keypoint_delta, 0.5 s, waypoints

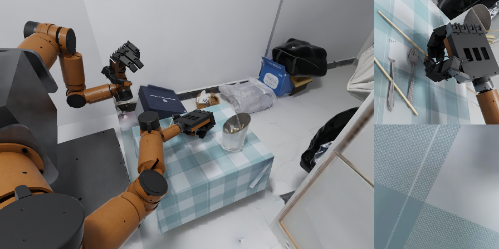R 61 778 733, 15 99 -8, -98 14 -14, 10, tips -95 -83 140, -82 -94 136, -53 -103 135, -37 -90 43, -19 -109 35. L -245 488 812, 60 50 -62, 64 -77 1, 84, tips -95 67 155, -127 154 153, -103 174 151, -37 90 43, -19 109 35. Camera 794, 0 70 72, 100 0 0

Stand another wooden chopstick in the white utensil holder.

R535373496588450543610469529t501501501i500500500m500500500r500500499l500500500 L500500500497503500503497500t501501499i500500500m499501500r500500500l500500500
